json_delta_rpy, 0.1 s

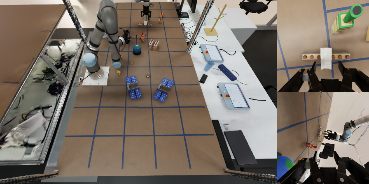R 342 49 191, 43 88 -20, -14 29 95, 55. L 535 523 87, 0 0 -100, 99 -13 0, 69. Camera 434 -1131 991, -1 49 -87, 100 -1 -1

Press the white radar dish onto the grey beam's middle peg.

{"left": {"position": {"x": -0.7, "y": -0.5, "z": -1.6}, "rotation": {"roll": -0.1, "pitch": 0.1, "yaw": 0.1}}}
